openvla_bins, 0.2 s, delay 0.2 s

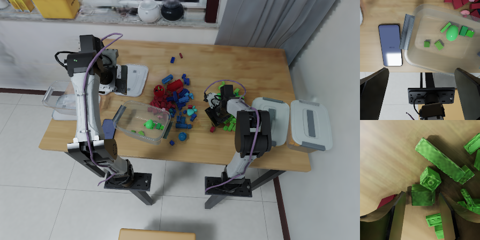R 194 8 1044, -24 19 95, 79 -53 31, 44. L -264 -117 784, 4 1 100, 100 6 -4, 87. Camera 930, 0 -50 -87

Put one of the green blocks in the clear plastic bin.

127 127 125 131 128 129 0 128 128 128 128 128 128 255
